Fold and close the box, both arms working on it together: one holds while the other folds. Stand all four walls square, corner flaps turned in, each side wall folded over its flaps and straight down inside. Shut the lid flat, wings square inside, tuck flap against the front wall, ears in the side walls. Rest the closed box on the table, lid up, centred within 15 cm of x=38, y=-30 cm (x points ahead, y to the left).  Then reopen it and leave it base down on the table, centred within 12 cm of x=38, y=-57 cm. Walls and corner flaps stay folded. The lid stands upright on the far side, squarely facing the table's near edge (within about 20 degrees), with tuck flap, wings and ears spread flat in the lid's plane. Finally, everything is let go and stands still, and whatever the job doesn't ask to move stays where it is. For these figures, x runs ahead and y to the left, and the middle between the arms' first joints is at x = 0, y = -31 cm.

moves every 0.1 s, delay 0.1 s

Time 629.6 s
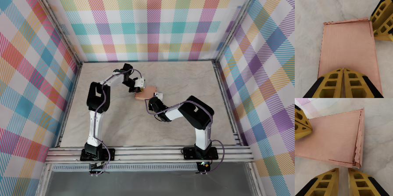C559 R505735383473559576595529511014 L489728402564576501487512402000

R508495487507503485514 L500495500
R510495487508504484510 L500494501
R511497489508504483517 L500488501
R511499491508504482512 L500483501
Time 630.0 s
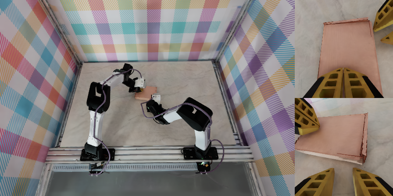C559 R504733381479555581597518513033 L489728402564576501487512402000

R511502493508504481518 L500477501
R510504494508504481512 L500472501
R509504496506503485507 L486471500
R507500497504503490500 L472472500502501497500
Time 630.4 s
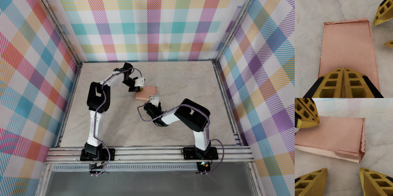C559 R505734379487552584599505512051 L489727402563578500487510401000

R506497498503503494500 L462473498502501496500
R504497497503502496500 L458471500503501495500
R504499496502502497500 L463469497503501495500
R504500496501502497500 L480466494504503494500
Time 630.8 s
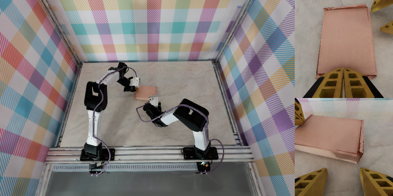C559 R506734380490551586599501512052 L479728403562578499488508401000

R504500496501501497500 L486465492504503494500
R504501497 L488464492504503494500
R504502497 L486463494504502494500
R503502497 L485462496504501494500
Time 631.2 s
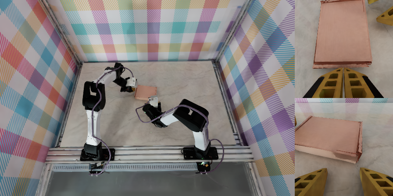C559 R506733380491549587599499511052 L474728402562578497486508401000

R503503497 L486461496505501493500
R502503498 L488461496505501493500
R503503498 L489461496505501493500
R502502498 L489461496505501494500
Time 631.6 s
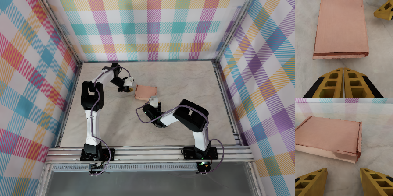C559 R506733379492549587599498510052 L470728402563578497486507401000

R502502498 L492461496505501494500
L495462496505501494500
L498461497505500494500
L498462498505500494500
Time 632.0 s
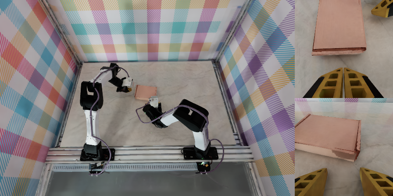C559 R507734379492550587599498510052 L468728401563577496485507401000

L498462498505500495500
L498462498505500495500
L498464499505500495500
L499472500505500496500
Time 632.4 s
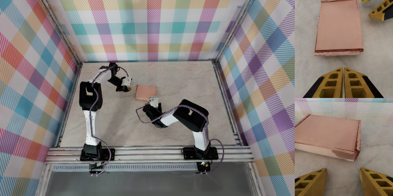C559 R507734379492550587599498510052 L468724401565576497486508401000

L500483500503500498500
L501495500
hold
L501503500
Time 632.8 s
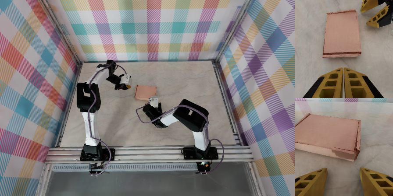C559 R507734379492550586599498510052 L468718401567574500486512402000

L501502501
L500502501
L500502501
L500502501
L500502501
L500502501
L500502501
L500502501
L500502501
L500502501
L500502501
L500502501
L500502501
L500502501
L500502501
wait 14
L512504501
L525506501500499501500
L536508501
